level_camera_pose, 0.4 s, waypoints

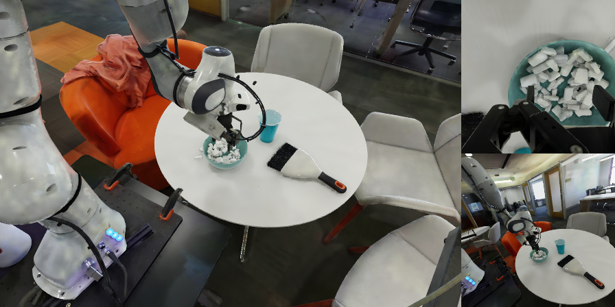R -27 636 582, 1 100 0, -78 0 62, 67. Camera 756, 0 76 65, 100 0 0
R493659395501600500422500562067

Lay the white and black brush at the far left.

R524661391501600500401501515066
